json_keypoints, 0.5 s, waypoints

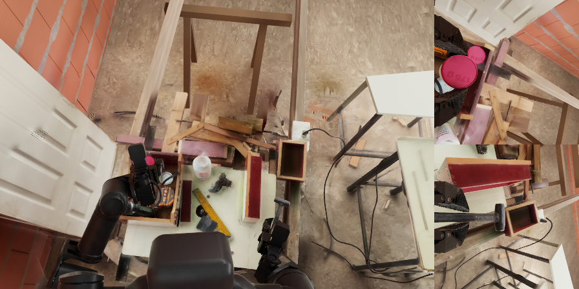R 249 -283 152, 66 -29 -69, -40 -92 0, 19. L 465 186 220, 62 14 -77, 22 -98 0, 55. Camera 60 -44 1348, 39 -2 -92, -2 -100 2
{"right": {"points": [169.7, -248.2, 234.6, 257.2, -264.9, 151.8, 241.5, -301.0, 151.8]}, "left": {"points": [390.6, 168.9, 312.4, 473.3, 149.7, 219.8, 456.9, 222.4, 220.0]}}

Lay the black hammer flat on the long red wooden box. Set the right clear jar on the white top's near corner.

{"right": {"points": [196.6, -243.1, 243.0, 282.0, -265.5, 161.1, 274.7, -284.2, 161.0]}, "left": {"points": [366.5, 179.5, 319.3, 447.4, 160.1, 227.7, 439.5, 219.8, 227.8]}}
